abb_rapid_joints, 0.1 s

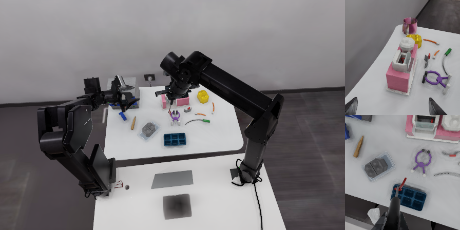R joints 46 105 107 -73 1 33, 296 -21 288, 22 23 -95, 22 -96 -18, 11. L joints 1 100 55 -1 61 45, 389 152 206, 31 -88 -35, -94 -33 0, 67. Camera -115 12 931, 46 -3 -89, -10 -100 -2
T_ROB_R: MoveAbsJ [45.7,104.9,107.2,-72.9,1.0,32.6], vmax, fine, tool0;
T_ROB_R: g_MoveTo 11.4;
T_ROB_L: MoveAbsJ [0.8,100.2,55.4,-1.2,61.5,45.1], vmax, fine, tool0;
T_ROB_L: g_MoveTo 66.6;

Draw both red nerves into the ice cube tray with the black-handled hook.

T_ROB_R: MoveAbsJ [48.3,102.2,101.4,-71.2,-0.8,12.9], vmax, fine, tool0;
T_ROB_R: g_MoveTo 0.0;
T_ROB_L: g_MoveTo 67.5;
